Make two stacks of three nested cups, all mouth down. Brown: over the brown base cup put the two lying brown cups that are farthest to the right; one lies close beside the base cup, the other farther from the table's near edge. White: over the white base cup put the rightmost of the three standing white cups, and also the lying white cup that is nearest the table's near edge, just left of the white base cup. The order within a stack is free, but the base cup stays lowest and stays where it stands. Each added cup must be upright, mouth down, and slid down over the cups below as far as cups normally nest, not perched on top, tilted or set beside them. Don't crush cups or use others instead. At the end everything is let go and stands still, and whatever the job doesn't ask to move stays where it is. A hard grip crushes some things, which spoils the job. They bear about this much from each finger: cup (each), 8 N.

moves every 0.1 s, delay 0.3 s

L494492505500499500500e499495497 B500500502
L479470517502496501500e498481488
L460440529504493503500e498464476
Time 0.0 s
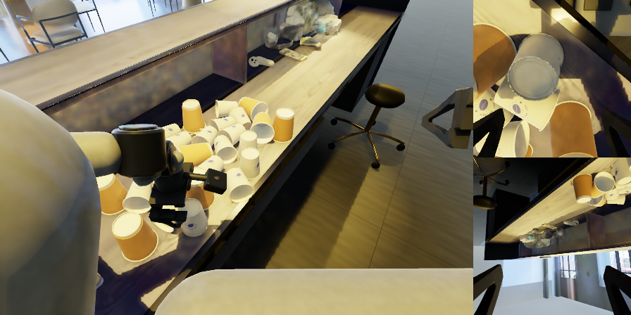C545 R577552319498562578400495501089e612566223 L466616322499600502502502400089e413528266

L446408535507491504500e500451463
L443386527508490504500e504448452
L449378510509491504500e509452445
L460385494509494504500e512462445
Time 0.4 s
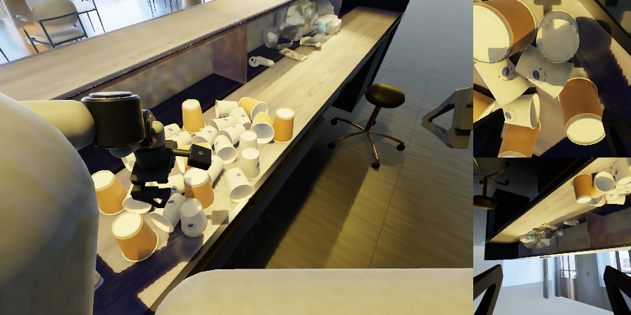C545 R577552319498562578400495501089e612566223 L455600330497600505508505400089e413519260

L473405485508496503500e512473453
L486440486505497501500e508485470
L496476493e503494488
L501499496
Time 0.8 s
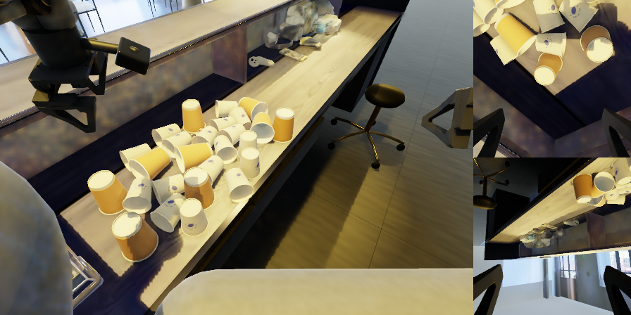C545 R577552319498562578400495501089e612566223 L436554333491598516518518403089e416502241

L503506497
L504503498
L504503498
L504502498
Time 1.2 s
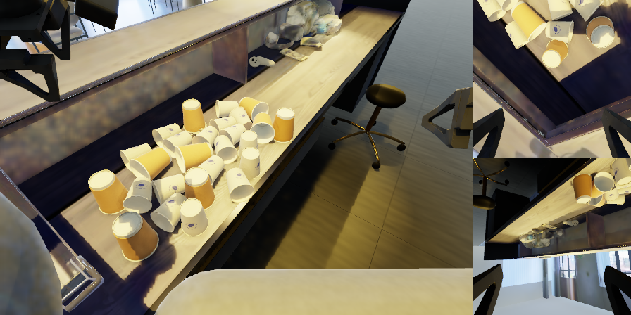C545 R577552319498562578400495501089e612566223 L433542331489597520521522405089e418499234

L503502498
L501501499
hold
hold
R501500500e500500500
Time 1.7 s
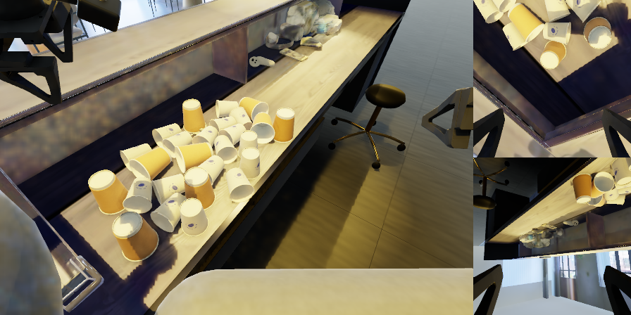C545 R577552319498562578400495501089e612566223 L434543331490598519520521404089e418499234

R502499501500500501500e500501501
R503497503500501503500e501501502
R507495505501502505500e501503504
R510494507501502506500e501504505
R513492509501503507500e501504506
R514491510501503508500e501505507
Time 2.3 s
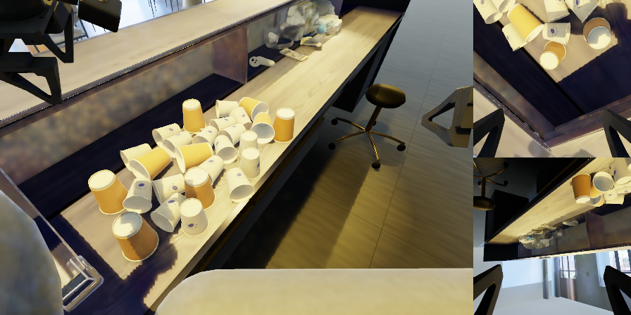C545 R577552320497562578400493501089e613566224 L434543331490598519520521404089e418499234

R516491511502504509500e501506508
R518491512502504510500e501507509
R519491514501504512500e501508511
R519491515501504513500e501507513
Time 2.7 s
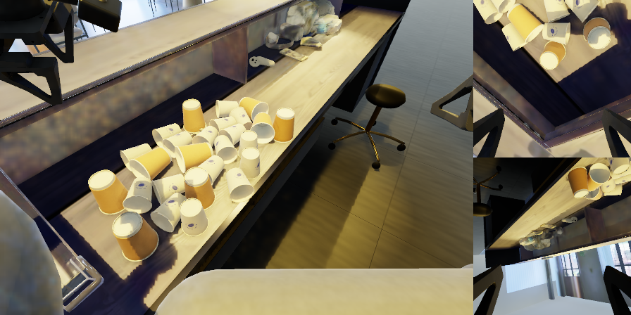C545 R581550323492562578402482503089e613568227 L434543331490598519520521404089e418499234

R519491516501504513500e501508514
R520493518501504513500e501508516
R520494519501503514500e500508518
R518496520500502515500e500508519
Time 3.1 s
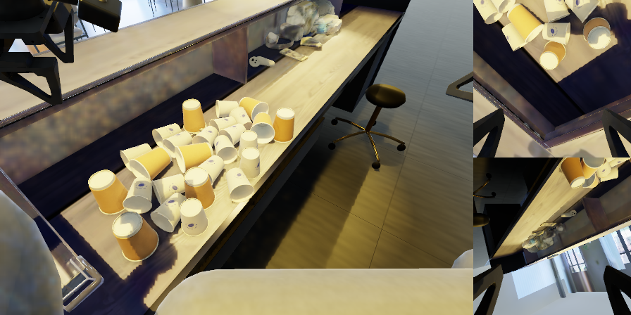C545 R587548329484560579406466507089e614571231 L434543331490598519520521404089e418499234

R515497522499502515500e500507521
R512499525498501515500e500506523
R508500526498500515500e499506525
R504502528497499515500e498506526
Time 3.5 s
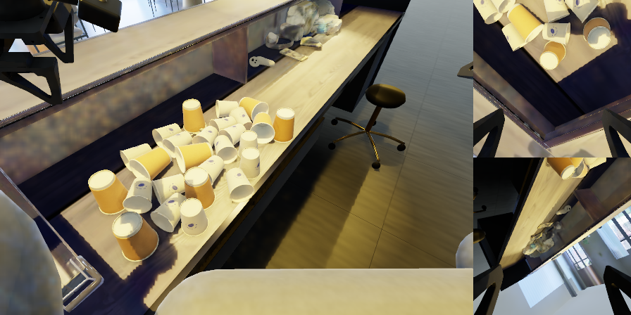C545 R593547336473556578416447509089e614574239 L434543331490598519520521404089e418499234

R498503529497498515500e497504528
R493504530496497515500e496502529
R486504530495495514500e496500531
R480505531494494512500e495498533
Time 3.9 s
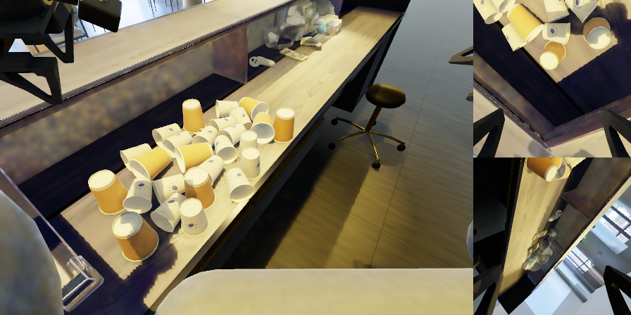C545 R594550347458553574430430511089e613576249 L434543331490598519520521404089e418499234

R473505531493492510500e494495534
R466505529492491509500e493493534
R460504527492490508500e491492533
R454505524492489506500e490490533
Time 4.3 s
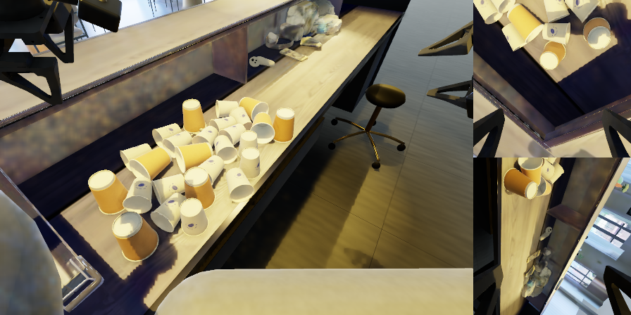C545 R586553360442550564444418512089e611576261 L434543331490598519520521404089e418499234

R450507521491489504500e489487533
R445507516491488501500e488485532
R442507511491487499500e487483531
R440508506491486497500e486480531
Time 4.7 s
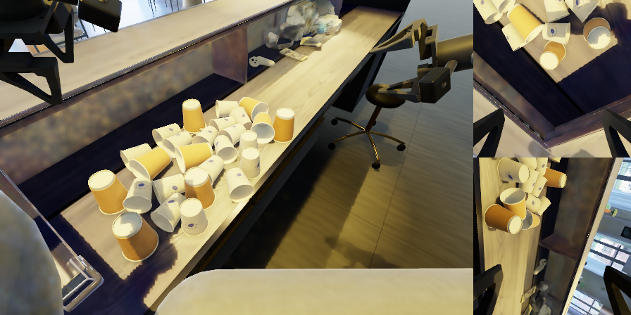C545 R568558369427550546451414515089e608573274 L434543331490598519520521404089e418499234

R441510501491486495500e485479529
R443513496492487492500e484478526
R446515491492487490500e484476524
R450518486492487488500e483475522
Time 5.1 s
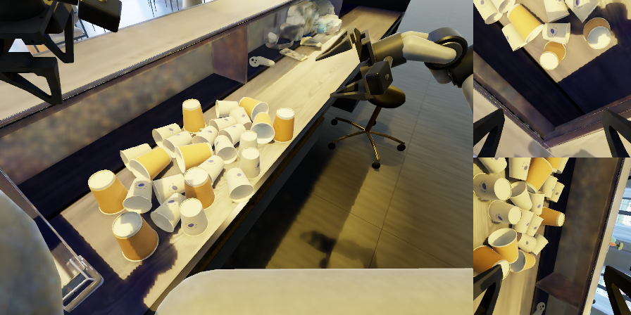C545 R543563372421556523446417518089e602566286 L434543331490598519520521404089e418499234

R456520484493488487500e483475520
R462522481495488485500e483474518
R469525480495489483500e483474516
R476526479496490482500e483474514
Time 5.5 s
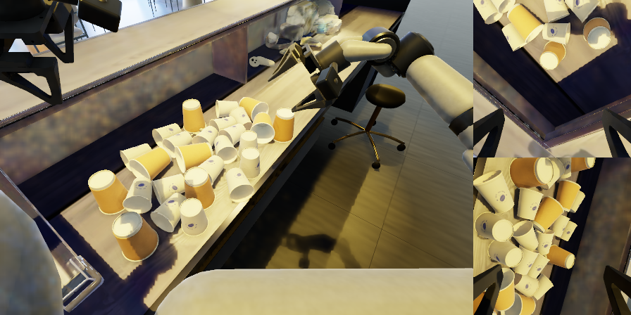C545 R520572366427569499432428516089e596557296 L434543331490598519520521404089e418499234

R484526480497490482500e483475511
R492527481498491482500e484476509
R499527483499492481500e485476507
R504525485499493481500e485477506
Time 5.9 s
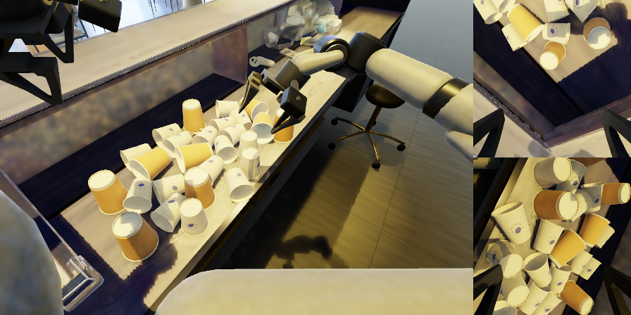C545 R508584356446583482416447508089e589547301 L434543331490598519520521404089e418499234

R509522489500495481500e486478505
R513520491501495482500e487480503
R517519493501495483500e488481502
R519517495502496484500e489483501
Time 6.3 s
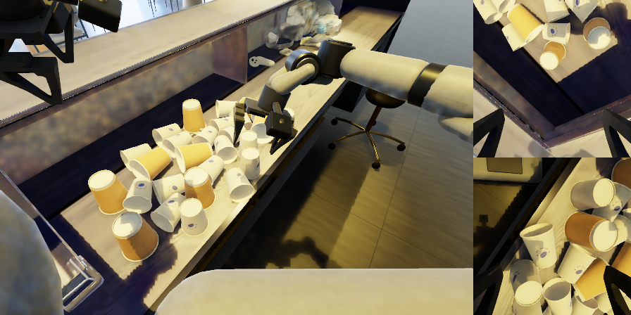C545 R508595348472592475404471500089e583539304 L434543331490598519520521404089e418499234

R520513497502497485500e491484500
R519510499502498487500e491486500
R519508500502498488500e492488500
R517506501502498490500e493490500
